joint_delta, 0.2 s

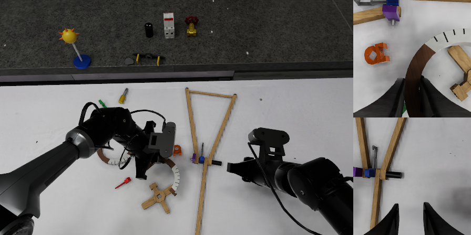R joints 21 72 -45 -1 45 29, 260 -208 124, 40 14 -91, -11 -97 -19, 21. L joints -30 115 -80 -30 55 85, 313 13 72, -4 -41 -91, -99 16 -3, 15. Camera 91 -23 710, 48 -2 -88, -5 -100 0

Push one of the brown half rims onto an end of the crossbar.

R500500500500500500501 L481535483462524558485
